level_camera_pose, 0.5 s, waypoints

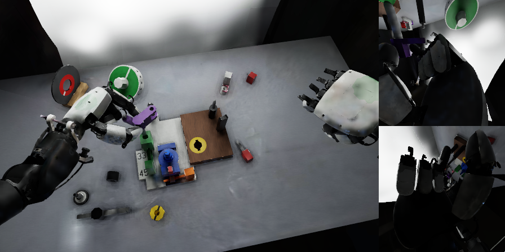R 271 450 234, -31 95 6, 67 26 -69, 34, tips 43 103 69, 46 44 74, 27 74 4, 40 74 -9, 51 73 -27. L -118 502 246, 98 14 13, -13 2 99, 22, tips 36 -96 68, 35 -47 70, 12 -75 5, 24 -77 -10, 38 -77 -26. Camera 640, 0 90 43, 100 0 0
R568612309469595506567526431034t500500500i500500500m500500500r500500500l500500500 L470626311598514513487502599022t500500500i500500500m500500500r500500500l500500500

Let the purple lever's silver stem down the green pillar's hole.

R568612309469595506567526431040i500501500 L471626311598514513487502599000
